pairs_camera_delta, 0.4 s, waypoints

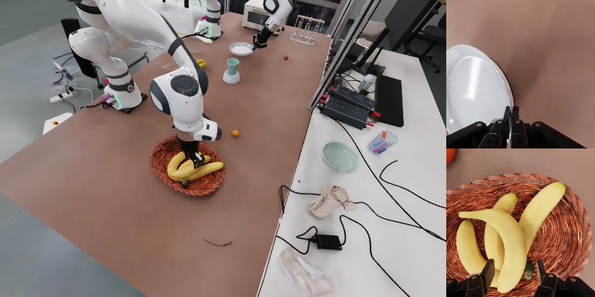R -123 50 732, -6 58 81, 66 63 -41, 57. L 230 -748 1386, -52 44 74, 84 41 34, 4. Camera 768, 6 -58 -81

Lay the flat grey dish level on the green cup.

R: position x=+0 y=-1 z=+0 rotation rx=+0.0 ry=+0.0 rz=+0.1 grip=-1 | L: position x=-7 y=-1 z=-51 rotation rx=+0.1 ry=-0.2 rz=+0.1 grip=-4
